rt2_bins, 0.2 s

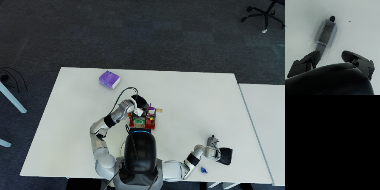R 155 -454 65, 47 -12 -88, 2 -99 15, 43, tips -16 58 131, -17 109 128, -50 43 60. L 300 3 198, -24 -5 -97, 61 -78 -11, 17, tips 5 70 123, 8 94 129, 45 40 55. Camera -152 3 1053, 56 -1 -83, 2 -100 3

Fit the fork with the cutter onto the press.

0 126 126 126 129 128 122 125 128 128 128 128 128 128 128 128 128 128 128 128 128 128 128 255 128 128 128 128 128 128 128 128 128
